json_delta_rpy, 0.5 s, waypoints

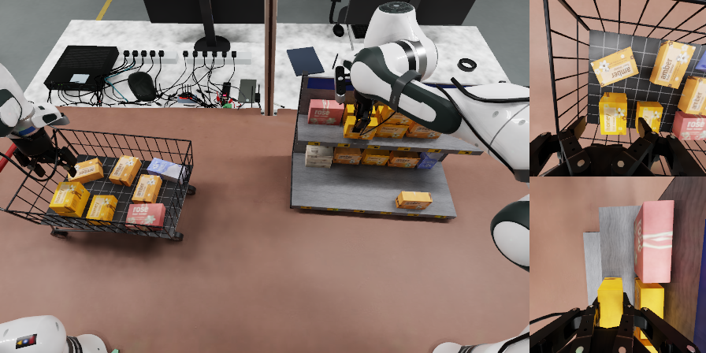R 629 -258 319, -1 -1 -100, 100 -6 -1, 34. L 468 632 253, -16 0 -99, 2 -100 0, 89. Camera -6 10 1011, 54 1 -84, 2 -100 0

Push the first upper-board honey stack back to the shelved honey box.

{"right": {"position": {"x": 1.0, "y": 0.4, "z": 0.6}, "rotation": {"roll": 0.1, "pitch": -0.3, "yaw": 0.3}, "grip": 0.00}, "left": {"position": {"x": 2.0, "y": 1.0, "z": -2.5}, "rotation": {"roll": 0.0, "pitch": 0.7, "yaw": 0.9}}}
